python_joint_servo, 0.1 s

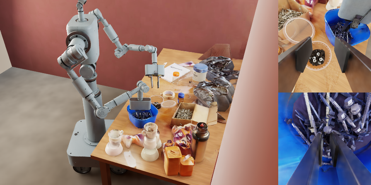R joints 126 -72 -125 -84 35 104 -59, 381 -249 36, 0 0 -100, 100 1 0, 12. L joints -120 -93 136 -84 -48 70 29, 498 -51 197, 3 -71 -70, -98 -17 13, 43. Base. Camera 406 -1745 1294, -2 83 -56, 100 2 0
right.servo_j([2.204, -1.251, -2.186, -1.461, 0.607, 1.824, -1.026])
right.gripper.move(0.012)
left.servo_j([-2.096, -1.625, 2.382, -1.462, -0.839, 1.229, 0.500])
left.gripper.move(0.043)
base.move(0.000, 0.000, 0.000)

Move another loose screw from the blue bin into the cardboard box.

right.servo_j([2.205, -1.263, -2.191, -1.457, 0.601, 1.824, -1.020])
left.gripper.move(0.042)
base.move(0.000, 0.000, -0.001)
